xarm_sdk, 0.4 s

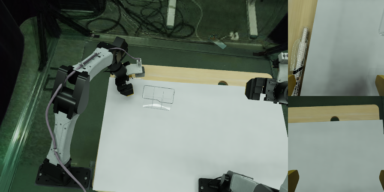R 275 -358 323, 50 -2 -87, -2 -100 1, 94. L 424 94 16, -9 -43 -90, -97 -19 18, 93. Camera -50 4 923, 42 2 -91, 8 -100 1
right.set_servo_cartesian([275.4, -357.9, 323.2, 179.5, -29.9, -1.0])
right.set_gripper_position(850)
left.set_servo_cartesian([424.2, 93.6, 16.2, 168.6, -23.2, -74.6])
left.set_gripper_position(844)

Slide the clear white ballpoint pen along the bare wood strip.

right.set_servo_cartesian([275.5, -357.8, 323.2, 179.5, -29.9, -1.0])
left.set_servo_cartesian([424.0, 93.2, 16.2, 168.6, -23.2, -74.6])
left.set_gripper_position(725)
